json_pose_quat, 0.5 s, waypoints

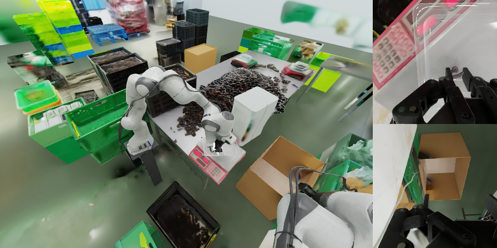R 345 -440 399, 48 2 -88, 0 100 2, 87. L 362 41 135, -2 2 -100, 60 80 0, 23. Camera -131 -254 994, 40 54 -74, 80 -60 0
{"right": {"position": [0.345, -0.440, 0.399], "rotation": [0.246, 0.001, 0.969, 0.012], "gripper": 0.087}, "left": {"position": [0.362, 0.041, 0.135], "rotation": [0.011, -0.313, -0.950, -0.005], "gripper": 0.023}}

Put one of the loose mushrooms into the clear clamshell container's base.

{"left": {"position": [0.364, 0.043, 0.130], "rotation": [-0.002, -0.312, -0.950, 0.003], "gripper": 0.024}}
